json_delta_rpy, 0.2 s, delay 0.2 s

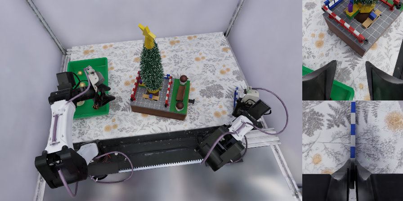R 167 -445 32, 74 -28 -61, -35 -94 -1, 7. L 244 204 206, 37 -85 -38, -92 -40 1, 53. Camera -167 44 881, 46 -3 -89, -11 -99 -2

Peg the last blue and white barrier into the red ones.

{"right": {"position": {"x": -0.5, "y": 0.0, "z": 0.4}, "rotation": {"roll": 0.0, "pitch": -0.1, "yaw": 0.2}, "grip": 0.00}, "left": {"grip": 0.64}}
